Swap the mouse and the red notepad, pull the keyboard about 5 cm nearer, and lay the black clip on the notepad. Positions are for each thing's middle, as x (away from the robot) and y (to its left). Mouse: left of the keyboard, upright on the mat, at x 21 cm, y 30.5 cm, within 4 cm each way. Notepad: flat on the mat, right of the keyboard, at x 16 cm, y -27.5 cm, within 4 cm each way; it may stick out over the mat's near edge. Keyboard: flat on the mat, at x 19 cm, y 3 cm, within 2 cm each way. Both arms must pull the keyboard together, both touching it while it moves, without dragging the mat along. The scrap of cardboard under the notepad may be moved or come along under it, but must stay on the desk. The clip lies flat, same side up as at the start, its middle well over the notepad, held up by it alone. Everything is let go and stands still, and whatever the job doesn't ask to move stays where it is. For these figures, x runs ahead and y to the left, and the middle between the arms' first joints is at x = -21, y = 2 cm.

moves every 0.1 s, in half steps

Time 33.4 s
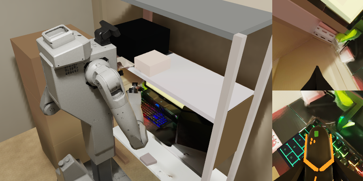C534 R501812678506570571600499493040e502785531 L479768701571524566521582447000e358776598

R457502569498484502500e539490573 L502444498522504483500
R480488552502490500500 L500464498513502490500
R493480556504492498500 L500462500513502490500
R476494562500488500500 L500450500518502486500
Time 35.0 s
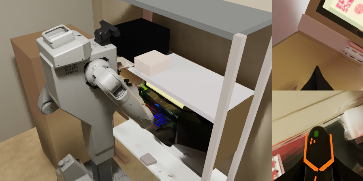C534 R485823709490572569599499515040e513778566 L479749701575489565539587470000e354774598

R493512505e509492509 L500486500
R495506505e511492509 L500490500
R502502504 L500494500
R506500503500500500518
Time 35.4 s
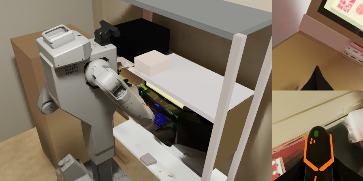C534 R483824710489571570599500516040e514777567 L479748701575488565539587471000e354774598

R500502500498500500518
R500502500498500500513
hold
hold
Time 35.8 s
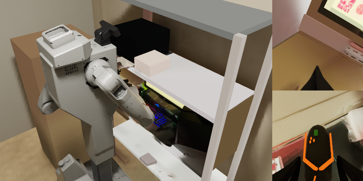C534 R483825710489571569599500516057e514777567 L479748701575488565539587471000e354774598

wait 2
R500492500
R502486500
R502464502
R502450502
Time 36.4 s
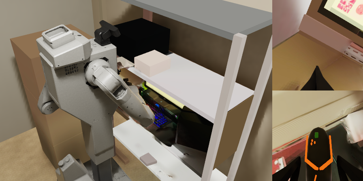C534 R483821710489572569599500516057e515776567 L479748701575488565539587471000e354774598

R504450502
R504470500e528484505
R504480498e530482506
R508480497
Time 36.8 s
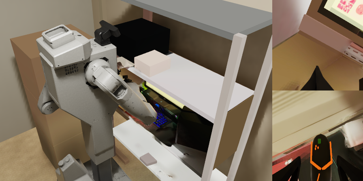C534 R482814711488571569599500517057e518774569 L479748701575488565539587471000e354774598

R516474502
R504482498
R502486496e526484503
R502490496e530480506
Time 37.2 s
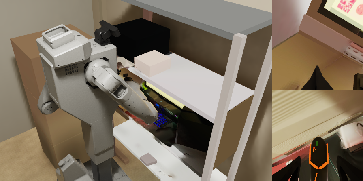C534 R482811711488572569599501517057e520772569 L479748701575488565539587471000e354774598

R510486499
R516480504
R506488499
R500496496e520486502
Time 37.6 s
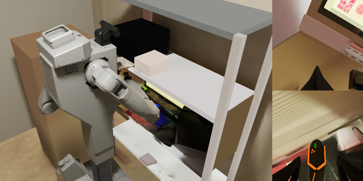C534 R484808712489571570599500516057e522771570 L479748701575488565539587471000e354774598

R502502496e520486502
R508498499
R512494501
R504500498
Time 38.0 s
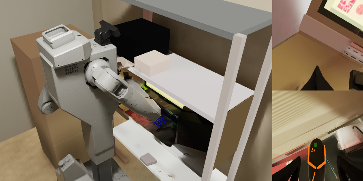C534 R484808711489571569599500516057e525769571 L479748701575488565539587471000e354774598

R502502496
hold
hold
hold
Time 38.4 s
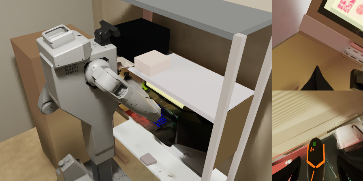C534 R484808711489571569599500516057e525769570 L479748701575488565539587471000e354774598

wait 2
R484504482502502500494
R468506464502502500494
R452510444502502502488
R447518435502504502489e492520453
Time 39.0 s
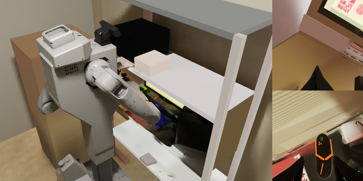C534 R479808704491570571599499513044e523772565 L479748701575488565539587471000e354774598

R453516442502504502493e499512458
R458514445
R471502458504504500500
R471504460
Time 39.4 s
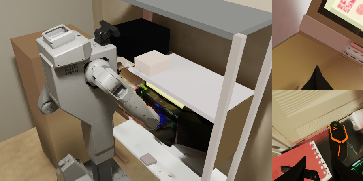C534 R471809695492568573599499511040e522774558 L479748701575488565539587471000e354774598

R474508467
R475510471500500500500e506498487
R484504480e511494493
R490500485500502500500
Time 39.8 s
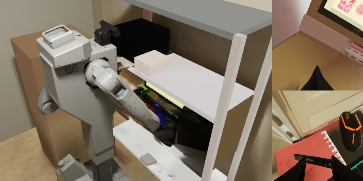C534 R465812689491569572599500512040e522775554 L479748701575488565539587471000e354774598

R497496490
R491500489
R489504489e512494499
R490506487502500500500e514492500
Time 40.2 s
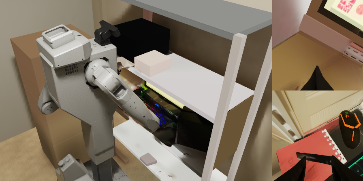C534 R463812686492568573599501510040e522775553 L479748701575488565539587471000e354774598

R493502489
R504496497
hold
hold
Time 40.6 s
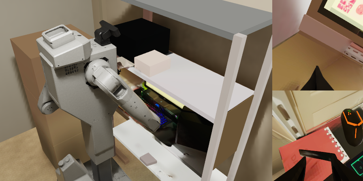C534 R463812685493568573600500510040e523775552 L479748701575488565539587471000e354774598

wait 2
R499500492505494491500
R498500484510488481500
R501502476515482478500
R505500478517480476500
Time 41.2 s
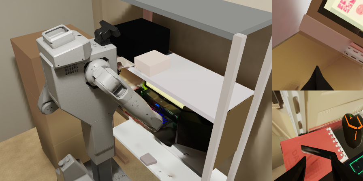C534 R461811682494563578598489517040e527773551 L479748701575488565539587471000e354774598

R511500479518482472500e523488475
R509498479518482472500e512494469
R499502474515482476500
R492510467513480477500
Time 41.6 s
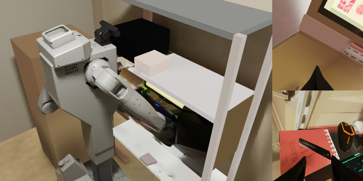C534 R462812677494553585589465528040e531770546 L479748701575488565539587471000e354774598

R499504474515480474500e508496469
R512494485518482472500e503500462
R507502479517484474500
R488516464511478475500
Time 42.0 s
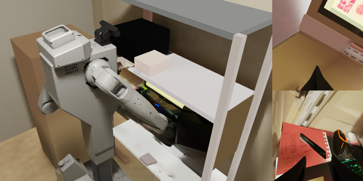C534 R461811673491543590576444534040e534768541 L479748701575488565539587471000e354774598

R495508471513480473500e504496466
R512496485520482472500e495504461
R510506485519488474500
R488532470511486473500
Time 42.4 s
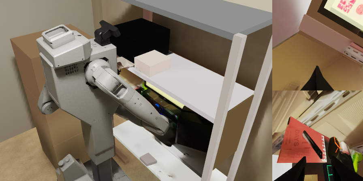C534 R462810670487533593560428534040e535767536 L479748701575488565539587471000e354774598

R494528483516488472500e481514476
R504516497522490470500e471522470
R506524497522496470500
R488546480516494472500
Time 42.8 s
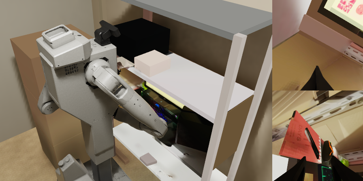C534 R461815667486521597538411525040e532769533 L479748701575488565539587471000e354774598

R490538487518492472500e468522482
R496524500521492472500e460526477
R496528498521494472500
R484542484516492472500
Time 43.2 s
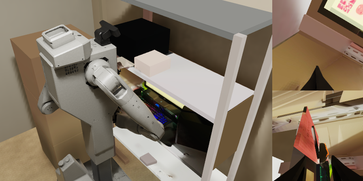C534 R461819666485510598520403513040e527772530 L479748701575488565539587471000e354774598

R487534492518494472500e463522487
R495520505521494472500e454528484
R484518516514498482500
R465530520503496492500
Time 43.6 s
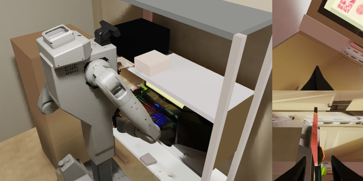C534 R459825666481501598500400501040e521776529 L479748701575488565539587471000e354774598

R473510523e453526502
R480496528e448526494
R487500525
R474516511
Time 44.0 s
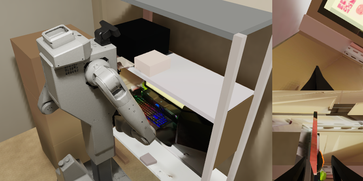C534 R457825671481500598500400500040e514780530 L479748701575488565539587471000e354774598

R476510513e464516500
R486500518e462516497
R488500515
R479510508
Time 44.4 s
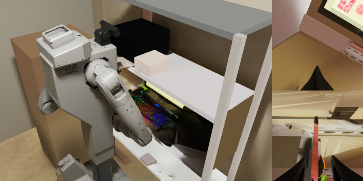C534 R454825674480500598500400499040e509783531 L479748701575488565539587471000e354774598

R486506512
R490504513e477510503
R493500509e480508500
R494504501
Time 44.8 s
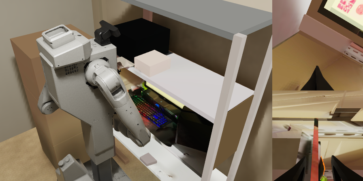C534 R454824676480499598500400499040e506784531 L479748701575488565539587471000e354774598

R492508499
R496504502
hold
hold
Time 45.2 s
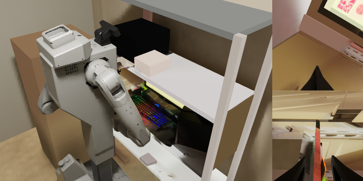C534 R453825676480500598500400500040e506784531 L479748701575488565539587471000e354774598

hold
hold
hold
hold
R502500500500500500460
